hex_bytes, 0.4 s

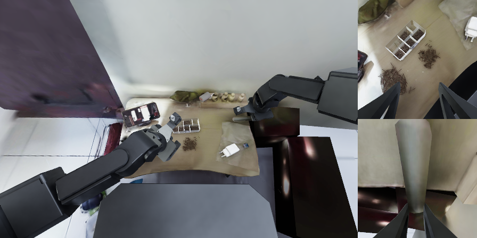R 333 609 354, 12 99 5, -12 -4 99, 20. L -25 522 209, 40 82 42, 72 0 -69, 55. Base. Camera 652, 0 87 49, 100 0 0

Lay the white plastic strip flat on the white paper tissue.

9096C27DF82262689EDB680080080080080080070F800800800
